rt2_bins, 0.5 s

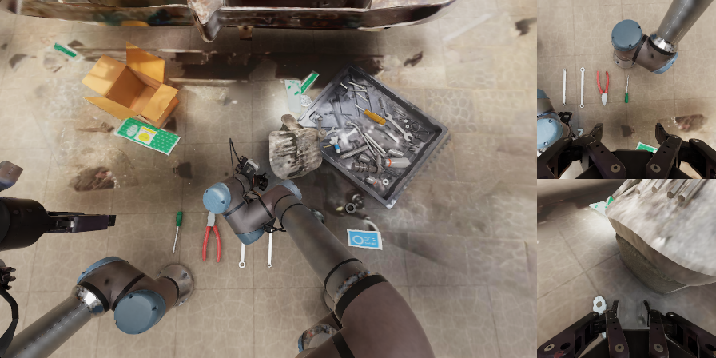R 460 19 37, 42 -29 -86, -57 -82 0, 43. L 272 342 400, 0 0 -100, 0 100 0, 87. Camera 309 -42 814, 16 3 -99, 5 -100 -2

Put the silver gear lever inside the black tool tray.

0 144 141 132 128 126 126 127 128 128 128 128 128 128 1
